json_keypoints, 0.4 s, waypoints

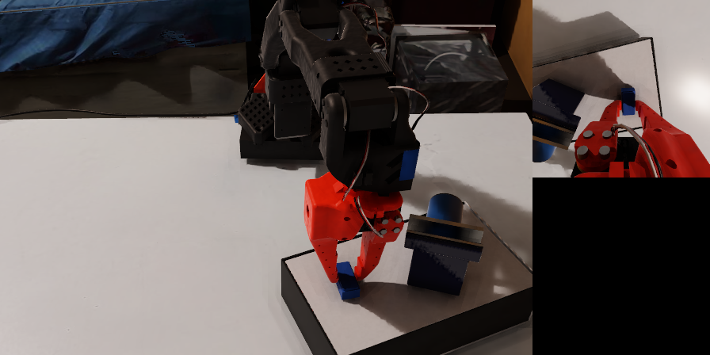R 247 69 72, 2 -2 -100, 21 -98 2, 15. Camera 583 28 447, -77 -7 -64, -7 100 -2
{"arm": {"points": [244.6, 71.6, 192.2, 243.5, 86.1, 71.8, 250.9, 52.2, 72.7]}}

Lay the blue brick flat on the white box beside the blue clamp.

{"arm": {"points": [244.4, 72.7, 192.2, 242.2, 92.6, 71.7, 252.1, 47.9, 72.8]}}
